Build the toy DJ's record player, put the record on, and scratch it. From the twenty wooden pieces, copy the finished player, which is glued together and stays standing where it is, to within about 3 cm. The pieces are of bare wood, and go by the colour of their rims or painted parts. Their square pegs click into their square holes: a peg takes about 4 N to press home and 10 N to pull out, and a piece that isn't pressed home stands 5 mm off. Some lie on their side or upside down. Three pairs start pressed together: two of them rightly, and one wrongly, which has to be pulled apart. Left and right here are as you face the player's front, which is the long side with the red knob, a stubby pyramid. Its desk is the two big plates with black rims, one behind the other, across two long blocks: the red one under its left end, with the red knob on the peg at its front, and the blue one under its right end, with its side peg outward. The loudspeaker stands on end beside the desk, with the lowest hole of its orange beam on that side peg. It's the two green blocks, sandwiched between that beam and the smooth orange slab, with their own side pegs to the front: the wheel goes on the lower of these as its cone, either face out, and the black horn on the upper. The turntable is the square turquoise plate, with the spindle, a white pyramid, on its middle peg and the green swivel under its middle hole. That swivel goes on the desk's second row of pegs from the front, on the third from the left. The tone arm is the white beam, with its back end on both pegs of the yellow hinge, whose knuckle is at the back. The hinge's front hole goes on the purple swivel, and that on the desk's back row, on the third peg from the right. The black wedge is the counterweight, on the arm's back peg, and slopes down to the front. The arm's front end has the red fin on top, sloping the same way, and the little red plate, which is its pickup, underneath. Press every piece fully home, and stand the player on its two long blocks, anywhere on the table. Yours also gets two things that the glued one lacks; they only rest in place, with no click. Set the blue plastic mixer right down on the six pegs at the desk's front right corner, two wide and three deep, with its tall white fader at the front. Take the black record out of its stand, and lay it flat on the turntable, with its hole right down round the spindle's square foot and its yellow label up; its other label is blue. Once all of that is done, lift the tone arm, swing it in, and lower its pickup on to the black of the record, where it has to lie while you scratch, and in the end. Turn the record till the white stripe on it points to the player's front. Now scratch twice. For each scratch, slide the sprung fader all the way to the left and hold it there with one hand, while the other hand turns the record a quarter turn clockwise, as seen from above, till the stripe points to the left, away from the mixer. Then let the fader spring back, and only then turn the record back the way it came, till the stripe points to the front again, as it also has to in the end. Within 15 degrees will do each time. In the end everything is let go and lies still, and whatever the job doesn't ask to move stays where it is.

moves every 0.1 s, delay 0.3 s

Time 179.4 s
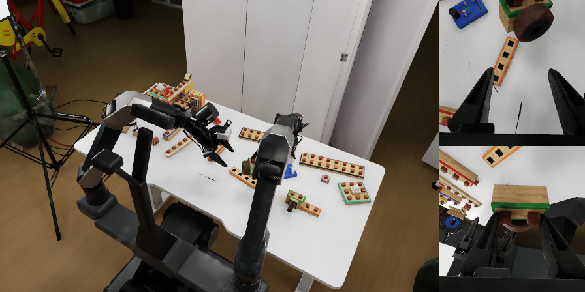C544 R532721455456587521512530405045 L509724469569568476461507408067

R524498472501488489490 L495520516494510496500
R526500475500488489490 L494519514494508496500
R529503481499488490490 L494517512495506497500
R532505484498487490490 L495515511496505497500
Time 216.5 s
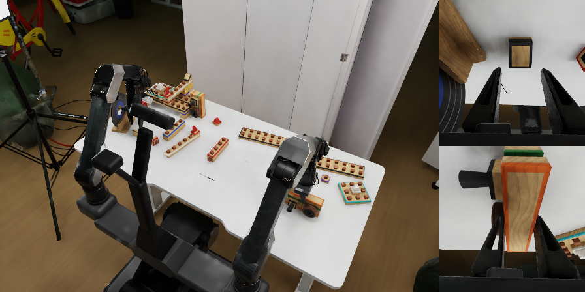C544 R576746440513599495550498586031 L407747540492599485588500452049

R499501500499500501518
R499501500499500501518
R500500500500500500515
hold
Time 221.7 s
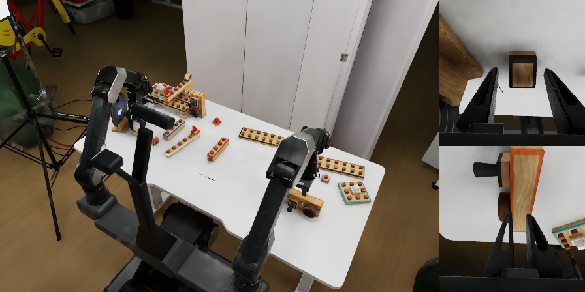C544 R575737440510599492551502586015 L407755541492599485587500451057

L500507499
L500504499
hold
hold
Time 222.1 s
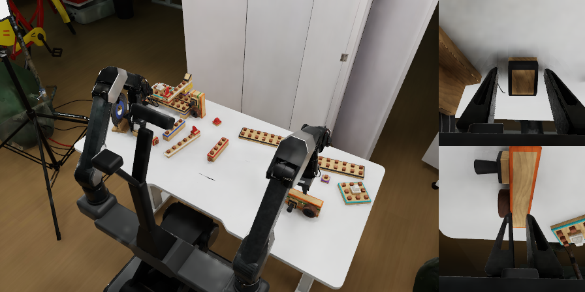C544 R575735440510599492551501586015 L407758540492599485587500451057

hold
L500500500500500500460
L500500500500500500460
L500500500500500500460
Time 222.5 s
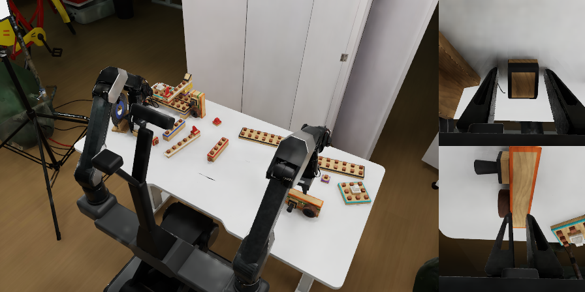C544 R575735440510599493551501586015 L407759540492598485587500451057

L500500500500500500470
L500500500500500500470
L500500500500500500470
hold
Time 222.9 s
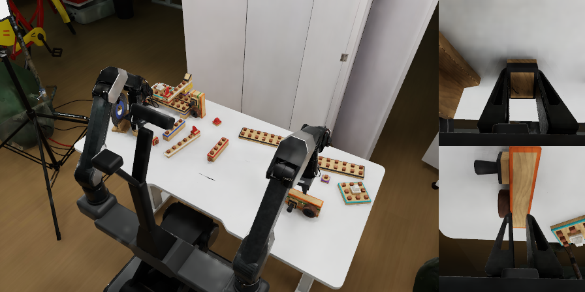C544 R575735440510599493551501586015 L407759540492598485587500451031

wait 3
R493501507504501501540 L501491500
R486501514508502502540 L501481500
R478501519511502504532 L511477497500502500490
R473499521513502506514 L522477493501503499490
R472499523512502507505 L531481488502504499490
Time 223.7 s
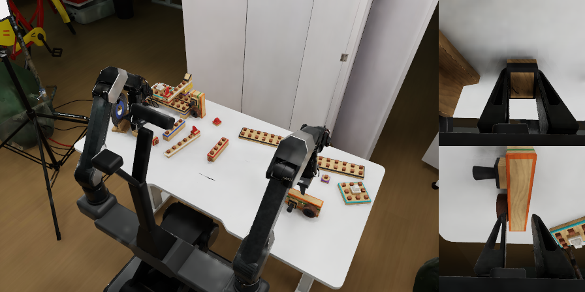C544 R573737443508600497552499585046 L406757539491598483587500451031

R473499523511502507500 L533483485501505500490
R474500525511501507500 L532485483501506500490
R474500526511501507500 L532487482501506499490
R475500527510501508500 L531489479501505499490
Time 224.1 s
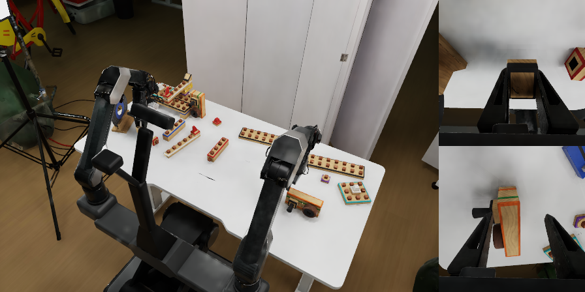C544 R562737453498599514557489582060 L416750535490598484585500448031

R476500527510500508500 L531490478500505499490
R477501528509500509500 L530492476500506499490
R476501527508500509500 L529494476501506499490
R476502527507499509500 L526496475500505500490
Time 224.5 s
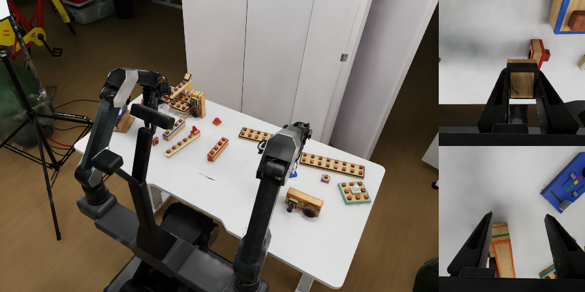C544 R552736464487594530560483578060 L427746527489598485582500442031

R475501527508498509500 L524497475500505500490
R475500527507499510500 L520499477500504500490
R474499526507498510500 L517500479500504499490
R474499526506497510500 L514500482500504499490
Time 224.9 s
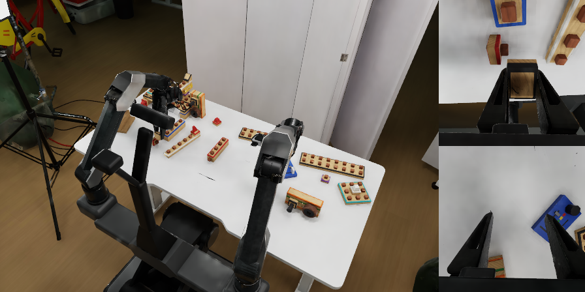C544 R542736475474588540562483577060 L438745519488598486578500437031

R473498526506498511500 L511500484
R473498526506497511500 L509501487500502500490
R472498524505496510500 L508501489
R472499525504496510500 L507502491500502500490
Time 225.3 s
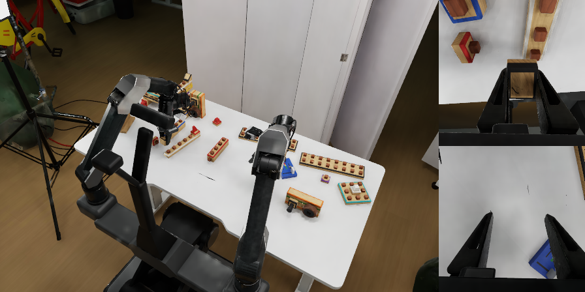C544 R531735486459578547563487577060 L443746512488598486575500434031

R472498525504496511500 L506503491
R474500525504496510500 L503505493
R475501524503496509500 L502506496
R478502521503496508500 L500506498
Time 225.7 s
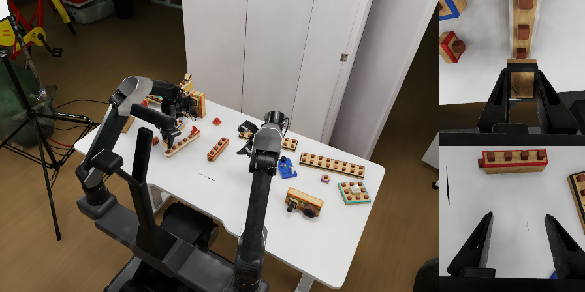C544 R519734495445567549560492579060 L446746508488598487573500432031

R481502519502496507500 L499506500
R485502515501497506500 L498506500
R486503513501497505500 L498506501
R488503510501497504500 L499503500
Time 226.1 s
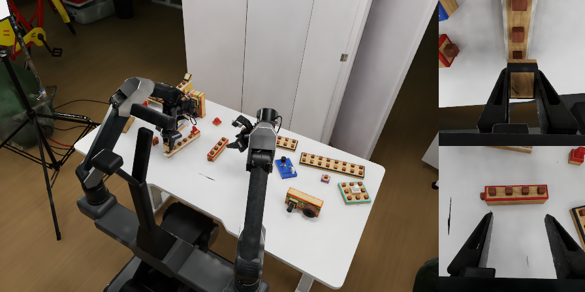C544 R510734504434558548557496582060 L446749507488598487573500432031

R490503509501498504500
R492503507501498503500
R493504506501498502500
R494504505501499502500
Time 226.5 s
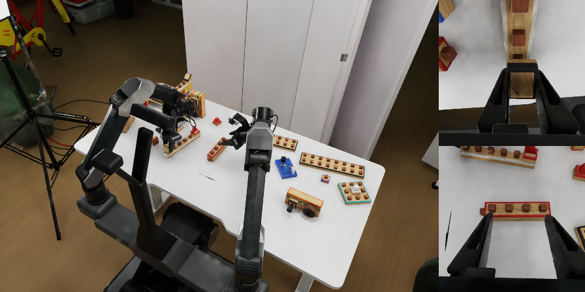C544 R505735508429553546554500584060 L446750507488598487573500432031

R495505504
R497506502500499501500
R499508500
R500509501
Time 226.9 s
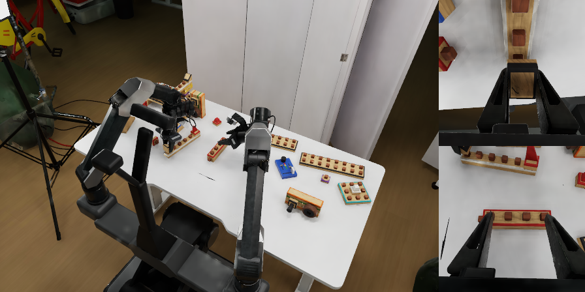C544 R503736510426550545552499585060 L446750507488598487573500432031

R501508500
R501505500
R500504499
hold
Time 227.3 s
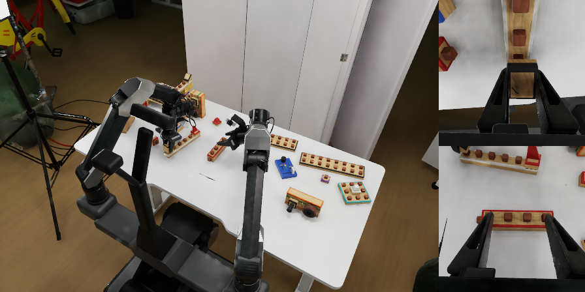C544 R503738510426550544551500586060 L446750507488598487573500432031

hold
hold
hold
hold
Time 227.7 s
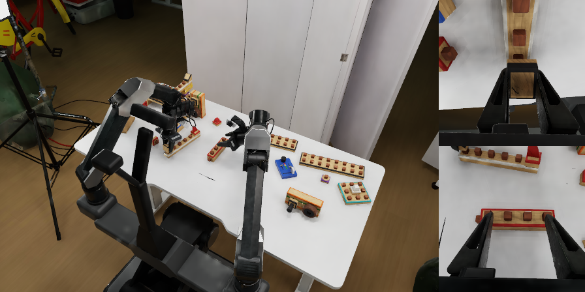C544 R502739510426550544551501586060 L446750507488598487573500432031

hold
hold
L498503501500500499490
L498506502
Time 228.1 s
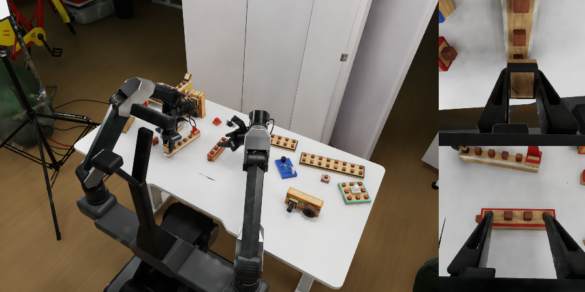C544 R502740510426550544551501586060 L446750507488598487573500432031

L498504502
L500502501
L500503500
L500503500
L500503500
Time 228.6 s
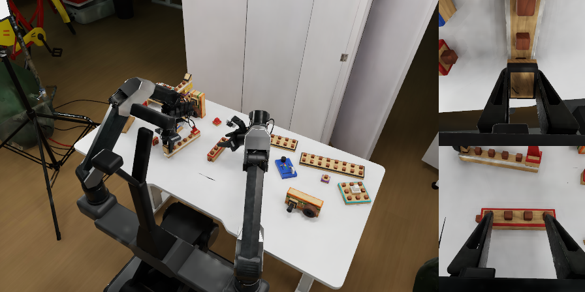C544 R502740510426550544551501586060 L445752508488598486574499432031

L500502500
L500502500
hold
hold
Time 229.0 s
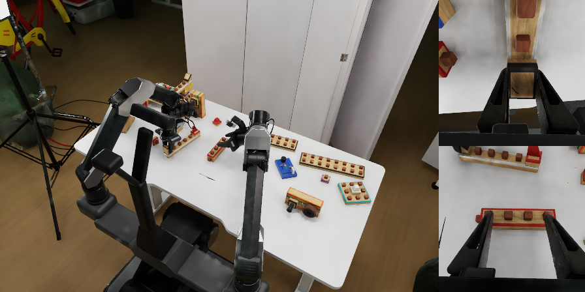C544 R502740510426550544551501586060 L445753508489598487574499432031

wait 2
L499503500
L499506500499500500490
L499508499
L499509499
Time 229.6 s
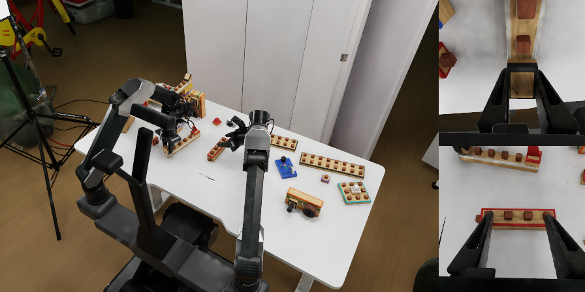C544 R502740510426550544551501586060 L445753508489599487573499432031

L498510499499500502490
L498509498498500503490
L497510498498500503490
L497512498498500503490
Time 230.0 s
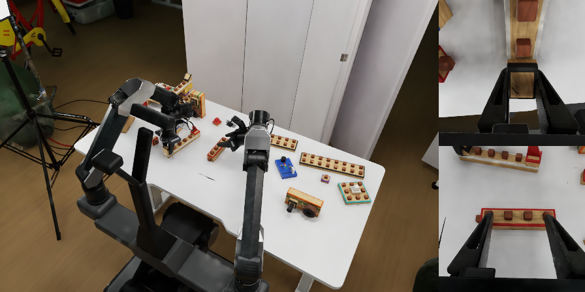C544 R502740510426550544551501586060 L445755508490599487573498432031

L496514497498500504490
L500500500500500500490
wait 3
L500501500500500500528
L500500500500500500528
L500498500500500500523
L500495501500500500505
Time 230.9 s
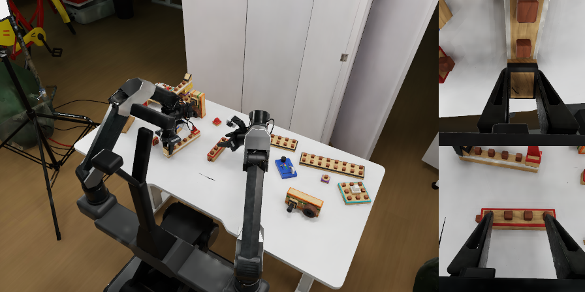C544 R502740510426550544551501586060 L445755508490599487573498432035

L501489502
L503484503
L508477508503500498500
L513473512504500496500
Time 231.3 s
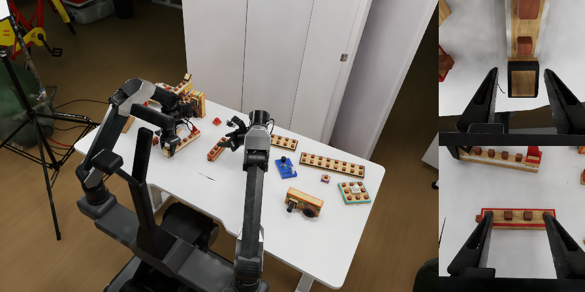C544 R502740510426550544551501586060 L444754508488598485573499432057

L520476519506501493500
L523481523508501492500
L524486525508500492500
L524487525508501492500
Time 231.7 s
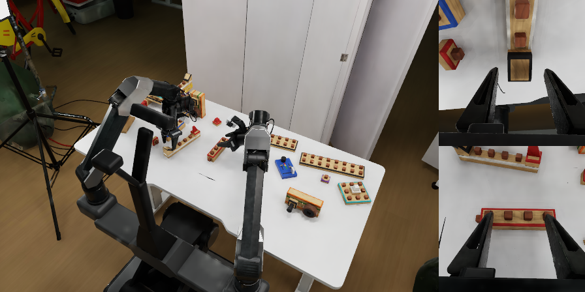C544 R502740510426550544551501586060 L449745512493599490573498431057

L524487525509501492500
L524487525510500491500
L525488525510500491500
L525490526510501491500
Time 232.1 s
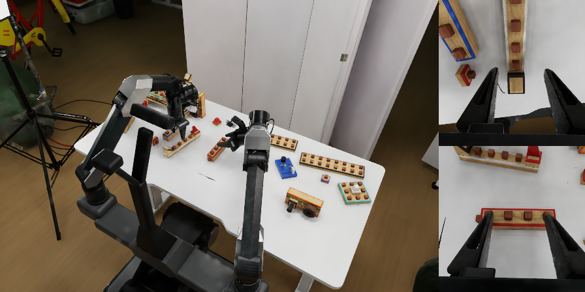C544 R502740510426550544551501586060 L458740521504600501572497430057

L526493527510501491500
L525495527510500491500
L525498527510500490500
L525500527510500491500
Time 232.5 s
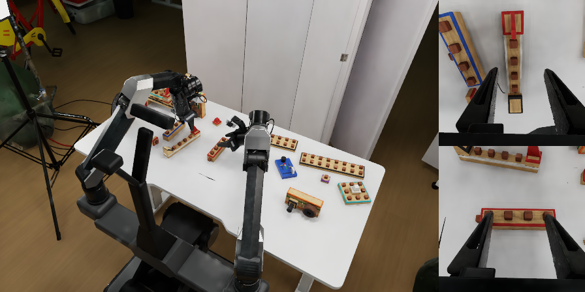C544 R502740510426550544551501586060 L468736531516598513571498429057

L524504527510500492500
L524508526509500492500
L520508523508500492500
L517509521508500493500
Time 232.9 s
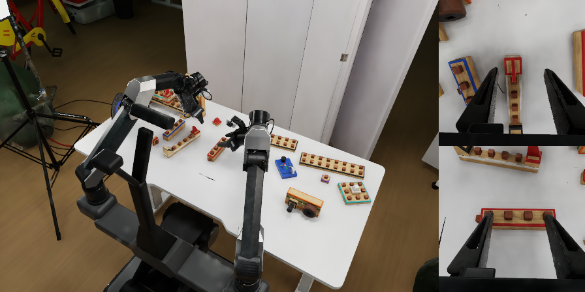C544 R502740510426550544551501586060 L479736541529592526570498429057

L514509518507500494500
L513508516506500495500
L510507513505499496500
L509506512505499497500
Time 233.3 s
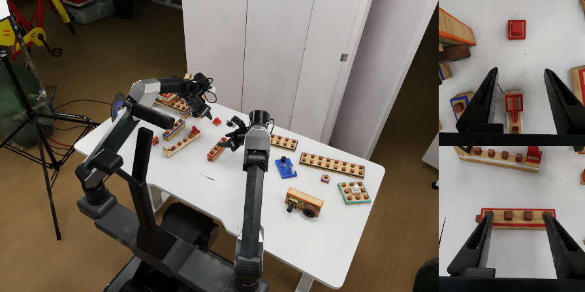C544 R502740510426550544551501586060 L487739550539585536570498428057

L507505509504500497500
L507505508503500497500
L505504507502500498500
L504504506502500498500
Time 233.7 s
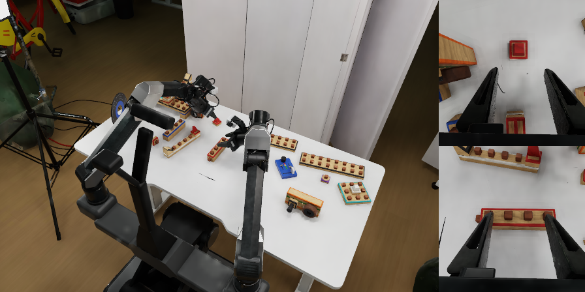C544 R502740510426550544551501586060 L491742554544580542570499428057

L504504505
L503503504502500499500
L502505504
L502504503
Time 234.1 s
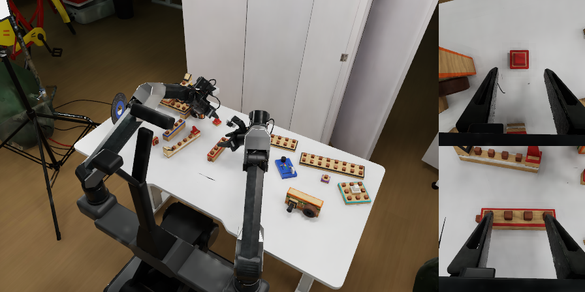C544 R502740510426550544551501586060 L493744557545578544570499428057

L501506503
L502506503
L501503502
hold
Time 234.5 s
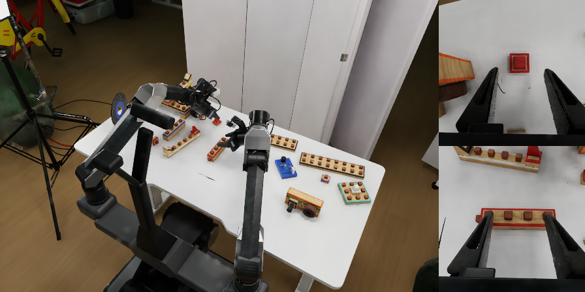C544 R502740510426550544551501586060 L493746557546577544569500428057

L501497502
L500497501
hold
L500498501
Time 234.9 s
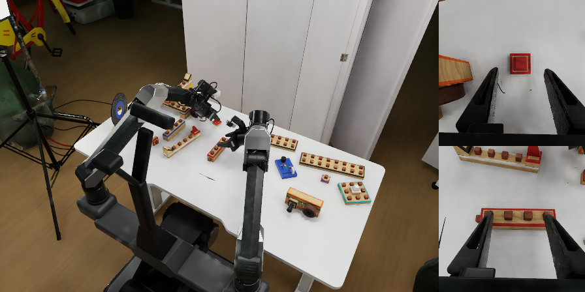C544 R502740510426550544551501586060 L494748558546577544569500428057

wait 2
R496508503 L503508502
R493514505 L504515504500499499500
R490518504 L505519504
R492518503 L504517503
R494514503 L503514502
R495510503 L503511502
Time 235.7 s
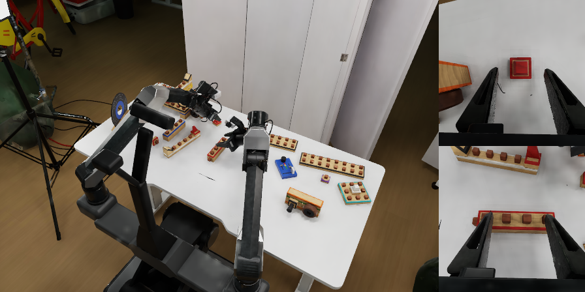C544 R500743512425549545551500586060 L495750559547576545570500428057

R495509502 L503508502
R496509502 L503507502
R497507501 L503505501
R497507501 L503505502
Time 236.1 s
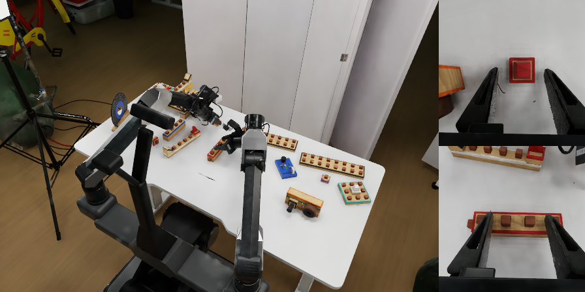C544 R498746513425550544551500586060 L496756560546577544570500428057

R497507501 L503506502
R497506500 L502505501
R499505500 L501503500
R499502500
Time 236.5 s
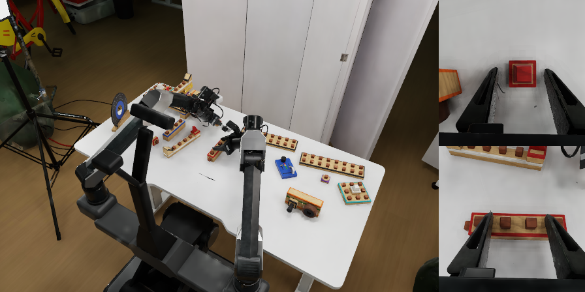C544 R497748513425549544551500586060 L496757561546577545570500428057

hold
hold
hold
R500501500500500500460 L501500500500499500460
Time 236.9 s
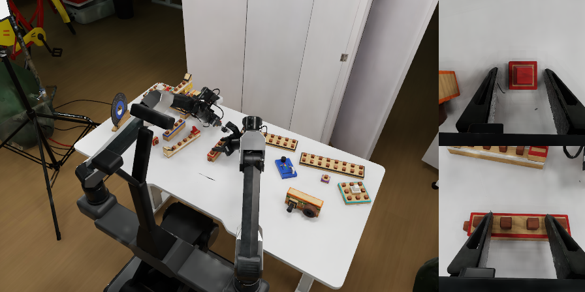C544 R497749513425550544551500586060 L497758561546577545570500428057

R500501500501500500460 L501500500500499500460
R500501500500500500460 L501500499500500500460
R500501500500500500460 L500501499500500500470
R500501500500500500460 L500501499500500500470
R500501500500500500460 L500500500500500500470
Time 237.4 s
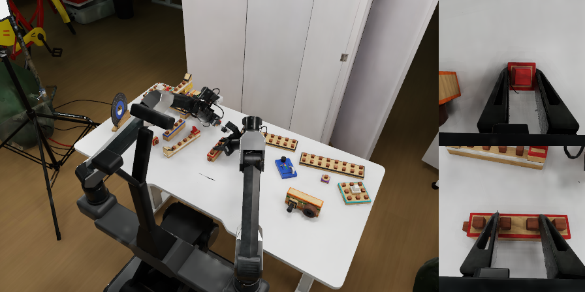C544 R497749513425549544551500586045 L497758561546576545571500429031

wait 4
R500492500
R500482500
R500475496495503503490
R500471494490507505490
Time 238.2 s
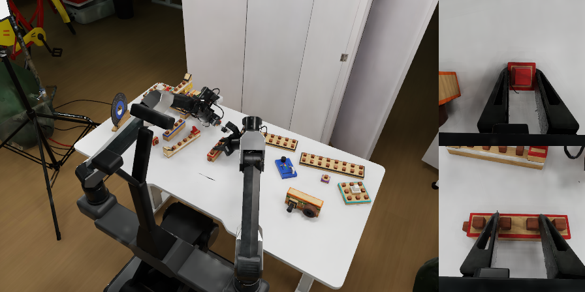C544 R497749513425550544551500586045 L497758561546576545571500429031

R500470492489509505490 L501490499
R500472491489509506490 L501481500
R499478489488508506490 L502472492501500498490
R499482489488508505490 L504467485503500496490
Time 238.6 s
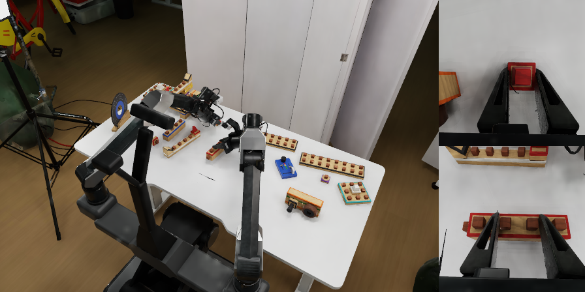C544 R497743511426552543558517580045 L496758561545577545571500429031

R499486492492505503490 L504473484502501497490
R498486493494504503490 L503476480502502497490
R499487493493506504490 L500476476502501496490
R499484492493506504490 L499477470502501496490
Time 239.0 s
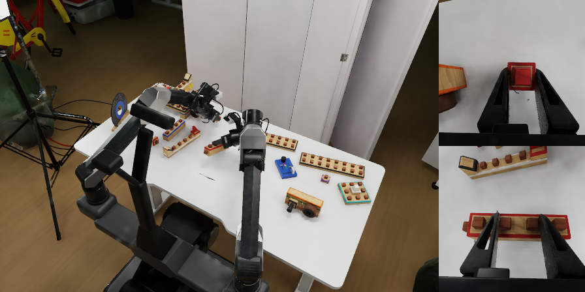C544 R497738507427555541564534569045 L497747557548574547571499429031

R499487494496503502490 L502479479502501497490
R499487493494505503490 L500480479502501496490
R499486490490508504490 L497480475502501495490
R499485491493505503490 L496486476501501497490
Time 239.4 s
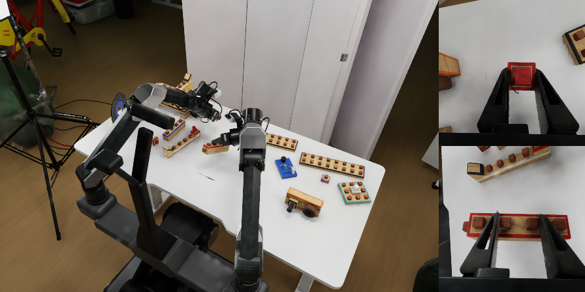C544 R497736504428556541567544560045 L497738548552571548570497429031

R499483490492506504490 L498480475502501496490
R500484488488509505490 L497479473502501495490
R499482487489509505490 L495478468502502494490
R499482487490509505490 L495476468503502493490
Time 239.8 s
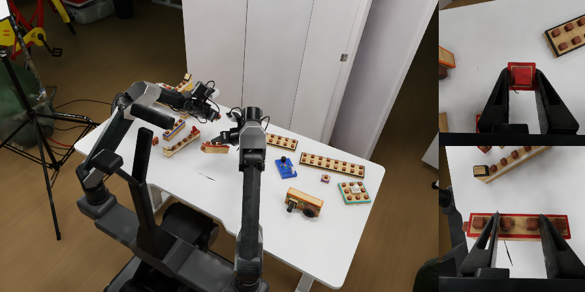C544 R497733501429558539570556544045 L496733541555567550570495429031

R499485488491507504490 L493478468502501494490
R499487489492506503490 L493479468502501493490
R499488492494505502490 L493479468502502493490
R499488492495504502490 L492479467501502493490
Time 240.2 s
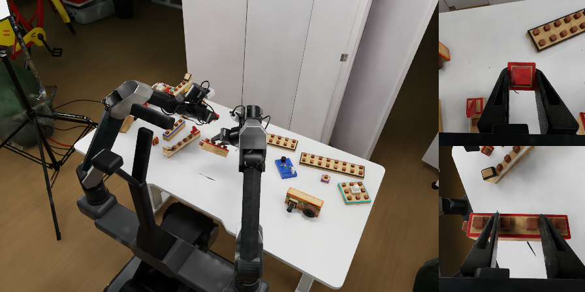C544 R497729496430560538570567524045 L494724529561561551569491428031

R499489493496504502490 L491480467501502492490
R500490494496504502490 L490480467501502492490
R500490493496504502490 L488482468501502492490
R500490493496504502490 L488482468501503491490
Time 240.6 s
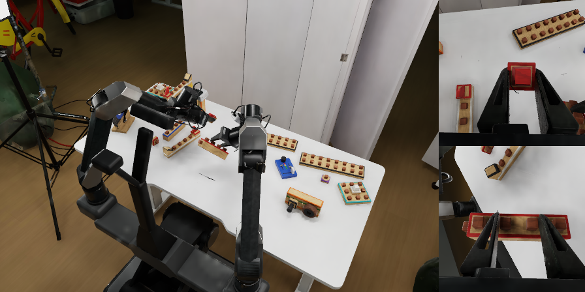C544 R497727493431562537570570512045 L491716517568553551566485426031

R499489493496504502490 L486483468500503491490
R499490493496504502490 L485485467500503490490
R499492496 L485487468500503490490
R500494498 L485490469499503491490
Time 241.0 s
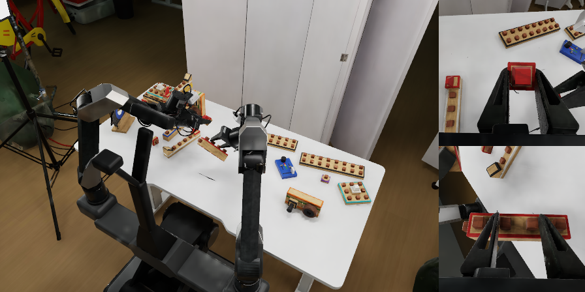C544 R497726491431563536569573502045 L486710505575544549562478425031

R500495499 L487492473498503491490
R500495499 L489494476499503492490
R500494499 L491497480499502493490
R500494499 L493499482498502493490
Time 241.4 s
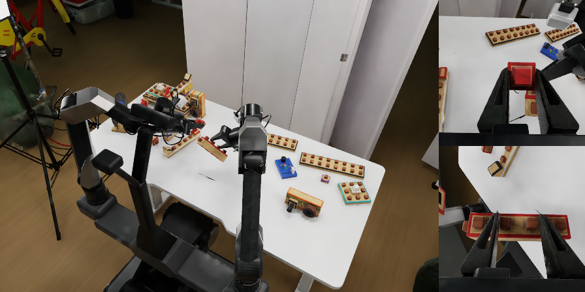C544 R497725490432564536568573499045 L481705494582534546556468423031

R500495500 L494500485499502494490
R500497500 L494500486499502495490
L495502488499502496490
L497502490499502496490
